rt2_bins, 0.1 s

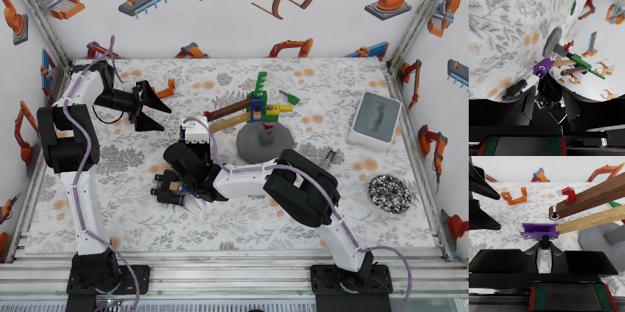R 370 92 85, 97 1 -25, 1 -100 -1, 16. L 420 191 126, 7 -88 -48, 37 -43 83, 59. Camera -177 -3 948, 50 -1 -87, 0 -100 1

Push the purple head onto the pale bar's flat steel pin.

0 128 127 129 141 128 128 255 128 128 128 128 128 128 89
